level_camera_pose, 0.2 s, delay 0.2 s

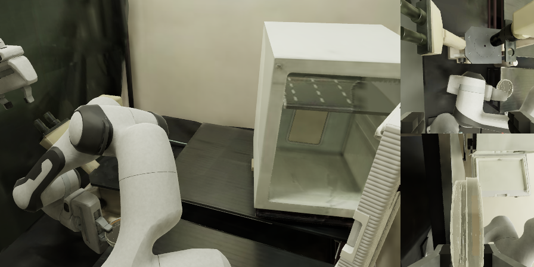R -257 685 645, 84 0 -54, 0 -100 0, 23. L -514 365 830, 33 94 -11, 89 -35 -31, 78. Camera 847, 0 49 87, 100 0 0
R436671411584500446500400500023 L371591457533594489589465469078

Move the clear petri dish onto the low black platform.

R436671411584500445500400500046 L371591457533594488589465469078
